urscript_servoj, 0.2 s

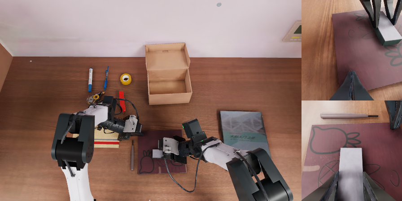R joints 23 102 40 -7 -41 -58, 248 -17 27, 0 72 -70, 100 1 1, 33. L joints -5 125 71 -42 55 99, 329 84 20, -13 -82 -56, -99 16 0, 0. Camera 28 17 921, 46 3 -89, 2 -100 -2
servoj([0.4057, 1.7728, 0.7051, -0.1145, -0.7080, -1.0129]) # right
rq_move(165) # right
servoj([-0.0897, 2.1884, 1.2321, -0.7376, 0.9641, 1.7232]) # left
rq_move(255) # left

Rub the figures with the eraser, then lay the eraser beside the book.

servoj([0.4908, 1.6230, 0.4867, -0.0472, -0.6561, -0.9222]) # right
rq_move(255) # right
servoj([-0.0844, 2.2383, 1.2267, -0.7375, 0.8868, 1.7233]) # left
